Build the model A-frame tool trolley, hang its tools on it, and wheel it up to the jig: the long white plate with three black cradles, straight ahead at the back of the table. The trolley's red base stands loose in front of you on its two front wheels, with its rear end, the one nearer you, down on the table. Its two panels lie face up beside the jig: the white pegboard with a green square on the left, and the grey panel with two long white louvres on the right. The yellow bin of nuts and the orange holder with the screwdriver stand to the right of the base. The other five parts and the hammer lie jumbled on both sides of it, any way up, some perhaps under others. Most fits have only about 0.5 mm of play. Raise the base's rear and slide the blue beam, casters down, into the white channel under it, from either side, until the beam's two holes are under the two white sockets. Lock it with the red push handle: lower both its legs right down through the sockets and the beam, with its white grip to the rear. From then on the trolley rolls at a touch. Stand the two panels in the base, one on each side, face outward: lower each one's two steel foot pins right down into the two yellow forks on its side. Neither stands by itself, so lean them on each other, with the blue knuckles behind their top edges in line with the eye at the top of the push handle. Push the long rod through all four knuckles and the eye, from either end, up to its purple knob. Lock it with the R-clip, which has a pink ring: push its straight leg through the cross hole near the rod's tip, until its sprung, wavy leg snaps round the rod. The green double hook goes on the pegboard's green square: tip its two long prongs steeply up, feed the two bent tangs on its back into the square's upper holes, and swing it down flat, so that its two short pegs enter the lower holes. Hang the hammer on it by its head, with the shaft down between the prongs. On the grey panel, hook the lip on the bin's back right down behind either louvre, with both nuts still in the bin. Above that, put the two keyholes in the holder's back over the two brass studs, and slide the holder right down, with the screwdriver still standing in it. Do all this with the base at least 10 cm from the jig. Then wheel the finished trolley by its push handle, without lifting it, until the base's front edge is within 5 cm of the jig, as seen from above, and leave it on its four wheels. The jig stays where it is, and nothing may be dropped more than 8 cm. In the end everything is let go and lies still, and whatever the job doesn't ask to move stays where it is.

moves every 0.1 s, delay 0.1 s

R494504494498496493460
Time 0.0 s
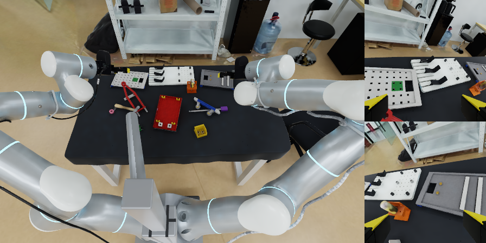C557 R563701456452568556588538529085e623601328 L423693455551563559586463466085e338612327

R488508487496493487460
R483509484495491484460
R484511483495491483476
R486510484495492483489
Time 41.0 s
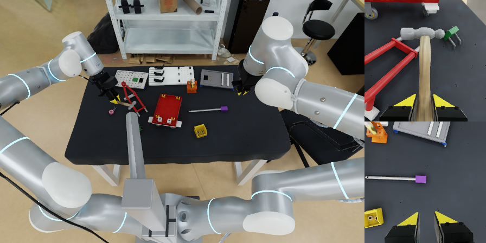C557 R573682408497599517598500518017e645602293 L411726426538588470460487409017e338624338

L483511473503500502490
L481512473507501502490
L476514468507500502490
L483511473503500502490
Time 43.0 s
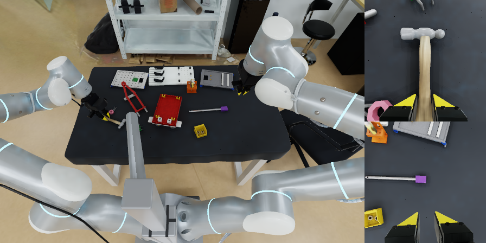C557 R573682408497599517598500518017e645602293 L397740408534593485460499408017e331616320

L500503499
L500502499501500500514
L500501499501500500513
L500501497500500500510
hold
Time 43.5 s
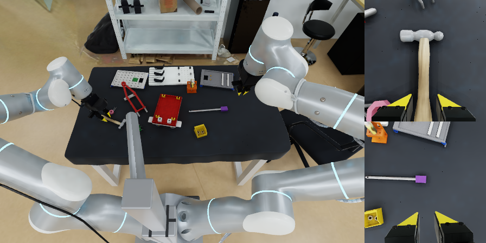C557 R573682408497599517598500518017e645602293 L397741408534593485460500408028e331616320

hold
hold
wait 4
L494483503
L488467505
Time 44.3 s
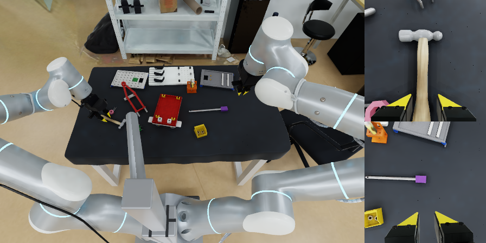C557 R573682408497599517598500518017e645602293 L396741407534593485460499408028e331616319

L493459517501503500540
L502460526502506500540
L518472531502508499537
L528484531501510498518
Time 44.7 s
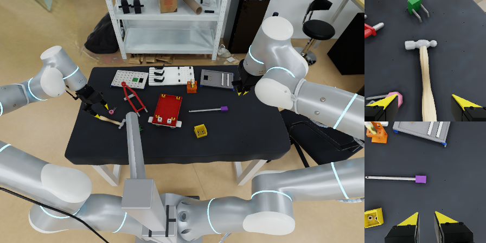C557 R573682408497599517598500518017e645602293 L395729411533593482455498410067e333613318

L534492530500511498507
L524495521500507499500
L524494522501507498500
L526494524500509498500
